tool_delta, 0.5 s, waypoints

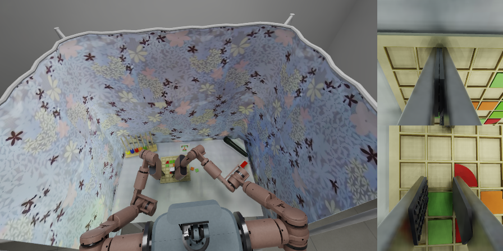R -148 1195 532, -43 90 3, -9 -7 99, 23. L -231 1199 534, 21 98 3, -10 -1 100, 0. Camera 1220, -2 77 64, 100 3 0

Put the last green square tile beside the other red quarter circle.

R506499487501499500512 L501499500501501500500
